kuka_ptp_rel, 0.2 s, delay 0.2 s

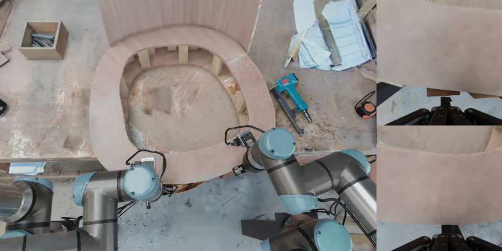R joints 108 -115 136 -110 -90 -187, 228 -238 155, -1 0 -100, 42 -91 0, 0. L joints 4 -97 128 -121 -90 -270, 156 73 130, 0 -1 -100, 5 -100 1, 0. Camera 80 -16 999, 34 -3 -94, -3 -100 2

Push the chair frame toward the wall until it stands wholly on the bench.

R: PTP_REL {A1 0.04, A2 0.24, A3 -0.17, A4 -0.09, A5 0.00, A6 0.04}
L: PTP_REL {A1 0.33, A2 0.11, A3 -0.07, A4 -0.02, A5 0.00, A6 0.33}
L: GRIP(0.4)
